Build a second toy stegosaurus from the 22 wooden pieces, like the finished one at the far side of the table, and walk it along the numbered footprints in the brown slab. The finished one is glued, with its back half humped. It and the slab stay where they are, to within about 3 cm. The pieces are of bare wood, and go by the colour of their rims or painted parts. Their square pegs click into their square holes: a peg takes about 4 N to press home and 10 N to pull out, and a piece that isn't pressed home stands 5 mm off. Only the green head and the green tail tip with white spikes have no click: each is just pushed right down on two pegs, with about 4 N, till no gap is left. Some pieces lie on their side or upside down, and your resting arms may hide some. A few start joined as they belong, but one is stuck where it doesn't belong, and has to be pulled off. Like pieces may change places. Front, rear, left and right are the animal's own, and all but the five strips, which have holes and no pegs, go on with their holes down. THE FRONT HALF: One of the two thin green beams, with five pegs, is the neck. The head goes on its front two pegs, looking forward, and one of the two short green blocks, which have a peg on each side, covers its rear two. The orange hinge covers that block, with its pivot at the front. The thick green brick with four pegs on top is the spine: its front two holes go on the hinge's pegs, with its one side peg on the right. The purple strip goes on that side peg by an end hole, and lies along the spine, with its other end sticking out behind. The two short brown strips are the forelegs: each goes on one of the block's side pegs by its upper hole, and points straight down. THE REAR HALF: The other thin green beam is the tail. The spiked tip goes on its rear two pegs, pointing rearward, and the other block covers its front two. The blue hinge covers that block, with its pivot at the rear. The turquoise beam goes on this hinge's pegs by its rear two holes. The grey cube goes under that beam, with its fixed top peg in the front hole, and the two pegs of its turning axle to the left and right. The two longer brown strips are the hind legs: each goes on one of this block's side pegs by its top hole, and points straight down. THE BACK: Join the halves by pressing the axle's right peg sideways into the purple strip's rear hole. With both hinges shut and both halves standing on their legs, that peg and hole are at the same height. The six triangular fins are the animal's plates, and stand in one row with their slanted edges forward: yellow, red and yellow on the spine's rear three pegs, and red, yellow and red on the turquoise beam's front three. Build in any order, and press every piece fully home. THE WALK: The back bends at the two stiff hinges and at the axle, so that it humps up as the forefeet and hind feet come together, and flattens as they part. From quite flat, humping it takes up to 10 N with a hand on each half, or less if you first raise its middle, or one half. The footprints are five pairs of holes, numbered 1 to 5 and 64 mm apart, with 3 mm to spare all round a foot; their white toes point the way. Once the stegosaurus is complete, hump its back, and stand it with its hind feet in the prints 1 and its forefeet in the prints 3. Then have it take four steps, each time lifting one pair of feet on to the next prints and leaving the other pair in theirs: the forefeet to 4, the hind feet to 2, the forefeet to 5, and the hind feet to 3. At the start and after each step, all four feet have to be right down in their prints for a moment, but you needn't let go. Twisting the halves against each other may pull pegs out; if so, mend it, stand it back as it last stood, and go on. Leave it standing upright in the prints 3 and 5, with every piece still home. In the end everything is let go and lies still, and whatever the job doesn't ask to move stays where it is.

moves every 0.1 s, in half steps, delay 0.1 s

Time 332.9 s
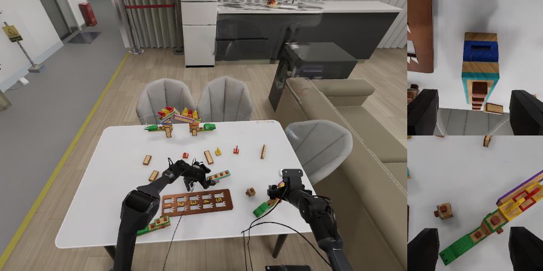C546 R576669339500574567600500501060 L510712375566571523464502593062

L518524509
L520516509
L517512511
L515510511
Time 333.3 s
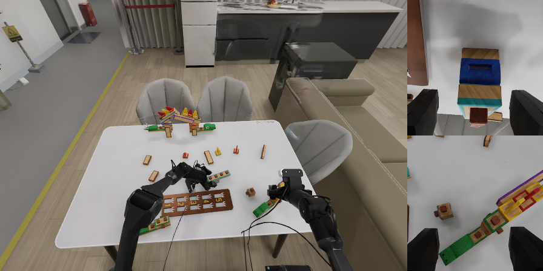C546 R576669339500574567600500501060 L512716376566571524464502593062

L516510509
L512504507
L512504507
L514504507
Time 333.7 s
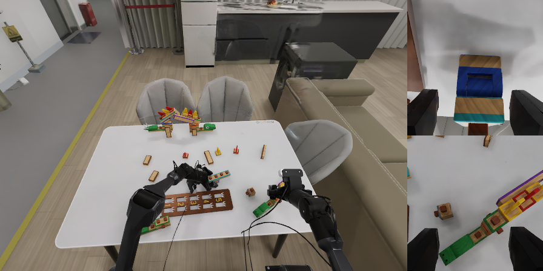C546 R576669339500574567600500501060 L513719377566571524464502593062

L514506507
L512502507
L508498506
L508494506
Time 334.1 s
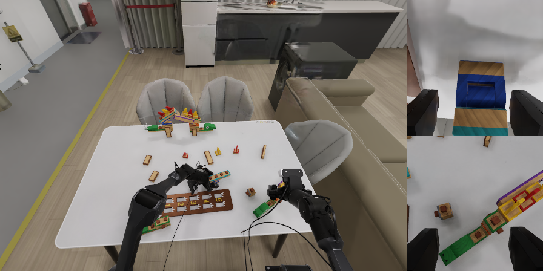C546 R576669339500574567600500501060 L514720377566571524464502593062

L506492504
L506492504
L506494504
L504494502
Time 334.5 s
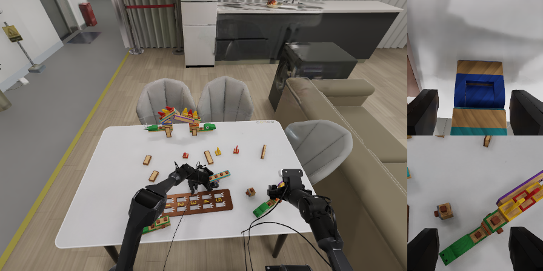C546 R576669339500574567600500501060 L515720377566571524464502593062

L504494502
L502496502
hold
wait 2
L500498500500500500460
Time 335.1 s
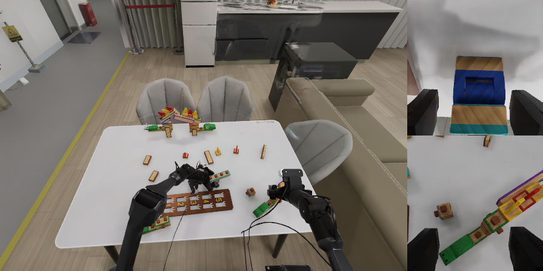C546 R576669339500574567600500501060 L515720377566571525464501593062

L500498500500500500460
L500490500500500500460
L500480498500500500470
L500460500498500500470
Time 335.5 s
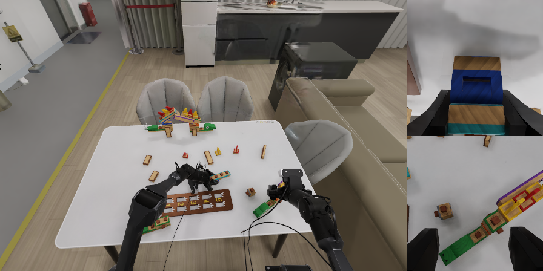C546 R576669339500574567600500501060 L515720378566571525464501593032

L498442500500500498470
L500436498
L498438496
L496450496
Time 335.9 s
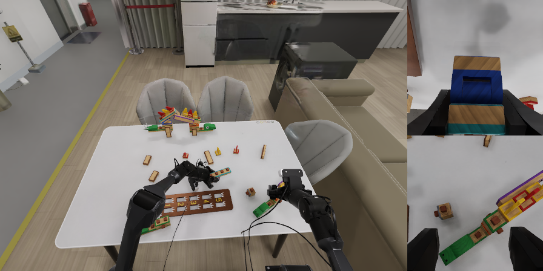C546 R576669339500574567600500501060 L515711378566570526464500593032

L494458496
L494472498
L496482500
L496490500
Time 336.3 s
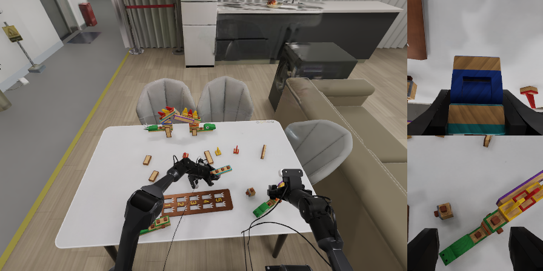C546 R576669339500574567600500501060 L516707378567570525464501593032

L496492500
L496492500
L496492500
L496494500
L498496500
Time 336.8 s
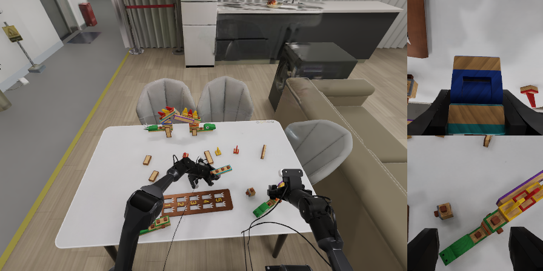C546 R576669339500574567600500501060 L516706377567570525464501593032

hold
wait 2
R496480506496506506500 L504490492504506502490
R494462510491510512500 L509480484510516503490
R491468516483520521500 L513478475516526503490
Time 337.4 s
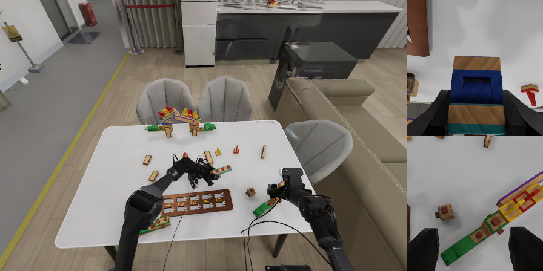C546 R575666341500575566600502498060 L516705377567570524466500594032

R487484517479526525500 L515482471520532503490
R483506519475530529500 L516488467524536503490
R483516519475532529500 L518492461526538503490
R485524517475534527500 L522496455526542503490
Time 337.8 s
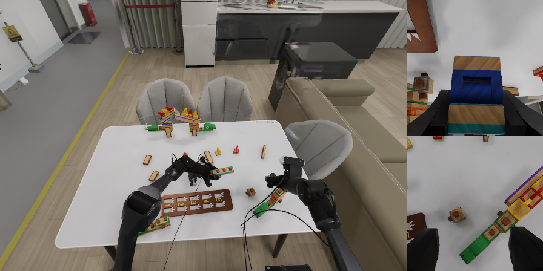C546 R573664345498582557597515482060 L517701373570569521483486598032

R485528515475534527500 L522496455526542503490
R483532513475536525500 L522496453526542501490
R483534513473536523500 L522496453528542499490
R481536511473538523500 L522496453528540499490
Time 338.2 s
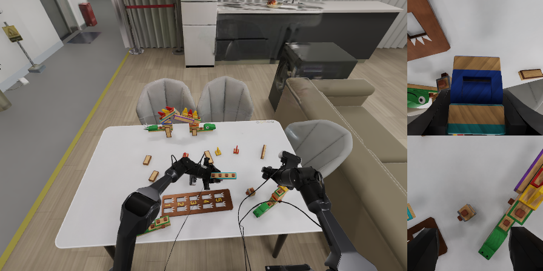C546 R570669350497589546589524460060 L519699368573567516506471596032

R482538509473538521500 L522496453528540499490
R482540505473538519500 L520496453528540497490
R480542501473538517500 L520496453528540497490
R480546499473540515500 L520496453528540495490
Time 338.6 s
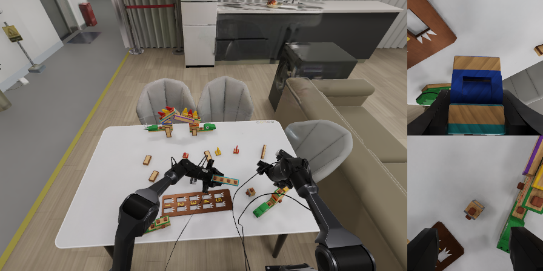C546 R567676354497594535575525439060 L521697362576564512524455586032

R480548497471540515500 L520496453528540495490
R480550493471540513500 L520496451528540493490
R483552489469540510500 L520494451528540493490
R481554485470540506500 L520494451530540494490
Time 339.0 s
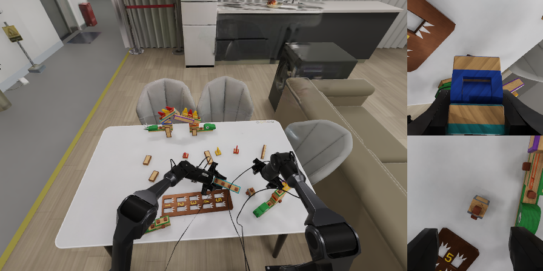C546 R564686357497597523557520420060 L522694357579561508539440570032

R483556483468540504500 L520494451530538494490
R485554481472536503500 L519494451530538492490
R489550479474532503500 L519494451531538490490
R493544476478526501500 L519494451531538490490
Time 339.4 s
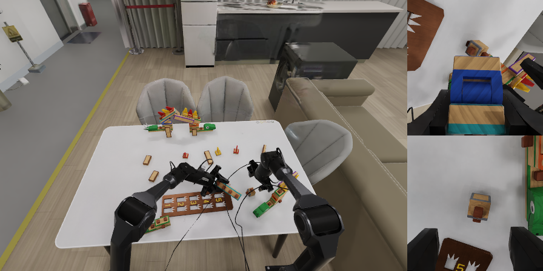C546 R560698359499600510538509408060 L524692352582558504549428549032

R495540476480520499500 L519492451531538490490
R497532474484514499500 L519492449531536490490
R499528472486508499500 L517492449531536488490
R501512472490504499500 L517492449531536486490
